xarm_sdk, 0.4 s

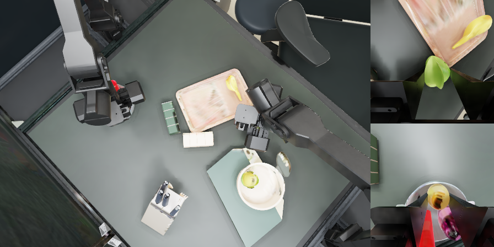R 179 -245 43, 15 14 -98, 91 -40 8, 34. L -110 61 27, -19 -24 -95, -81 -50 29, 48. Camera 150 24 756, -12 -13 -98, -70 72 -1
right.set_servo_cartesian([178.9, -245.0, 43.3, 175.0, -10.6, 67.0])
right.set_gripper_position(334)
left.set_servo_cartesian([-109.6, 61.5, 27.1, 163.2, -5.5, -56.6])
left.set_gripper_position(476)

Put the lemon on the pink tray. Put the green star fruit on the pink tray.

right.set_servo_cartesian([179.0, -245.1, 43.3, 175.1, -10.7, 67.0])
right.set_gripper_position(286)
left.set_servo_cartesian([-109.7, 61.4, 27.2, 163.3, -5.5, -56.6])
left.set_gripper_position(410)
